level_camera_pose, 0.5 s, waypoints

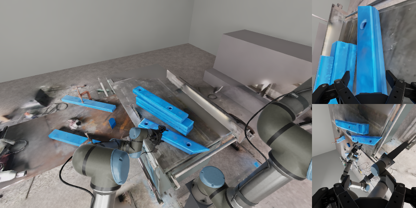R 647 484 461, -77 62 11, 52 73 -45, 88. L 77 937 688, 72 60 34, -35 75 -57, 88. Camera 993, 0 66 75, 100 0 0
R662621365423562511552573455088 L519734422572560534465575443088

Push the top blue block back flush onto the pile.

L517726418569566529461568438087
